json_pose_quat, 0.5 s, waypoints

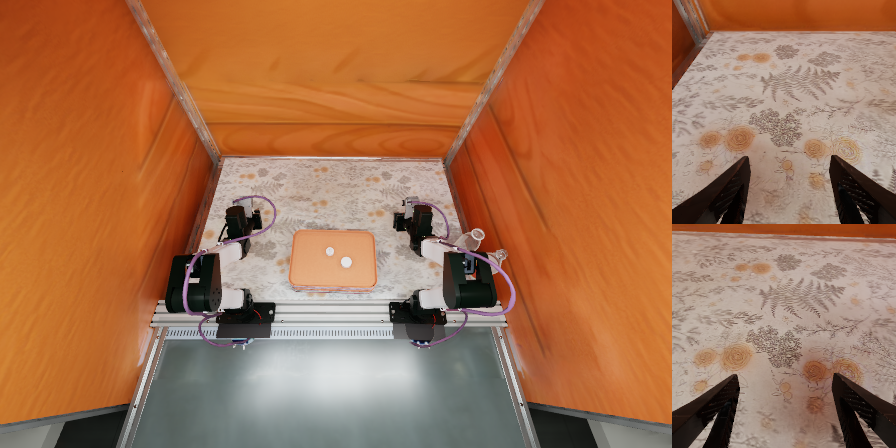R 372 -281 89, 84 8 -54, 10 -99 0, 63. L 368 323 104, 88 7 -47, 7 -100 -1, 49. Camera -176 4 944, 50 -2 -86, 0 -100 2
{"right": {"position": [0.372, -0.281, 0.089], "rotation": [0.023, -0.876, -0.045, -0.480], "gripper": 0.063}, "left": {"position": [0.368, 0.323, 0.104], "rotation": [0.022, -0.857, -0.028, -0.513], "gripper": 0.049}}

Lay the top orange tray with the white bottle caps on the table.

{"right": {"position": [0.276, -0.169, 0.151], "rotation": [0.018, -0.898, -0.313, -0.310], "gripper": 0.023}, "left": {"position": [0.256, 0.245, 0.135], "rotation": [-0.082, -0.972, -0.014, -0.220], "gripper": 0.000}}
